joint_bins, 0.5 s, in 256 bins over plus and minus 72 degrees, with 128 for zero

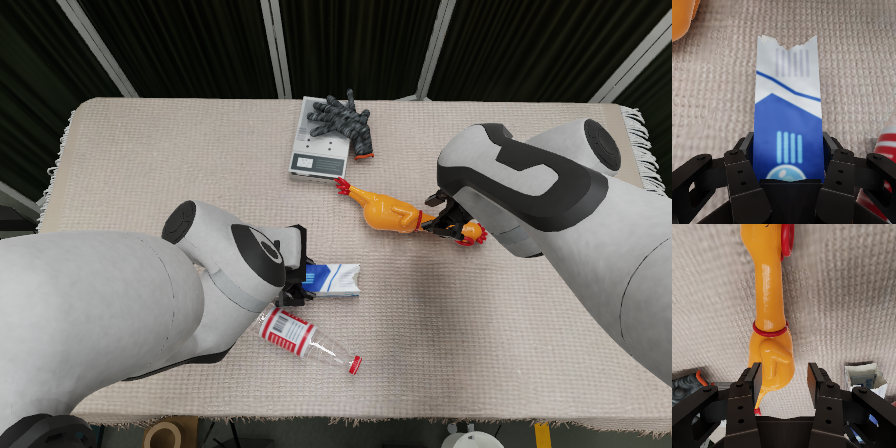R joints 2 12 0 -131 42 143 22, 543 -179 131, 10 40 -91, -98 17 -4, 40. L joints -9 17 -12 -142 -67 154 85, 429 50 42, 1 -48 -88, -100 -5 2, 52. Camera 229 -6 844, 37 1 -93, 4 -100 1

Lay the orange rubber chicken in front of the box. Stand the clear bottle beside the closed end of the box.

127 133 128 131 130 130 127 187 129 127 127 128 128 128 129 221
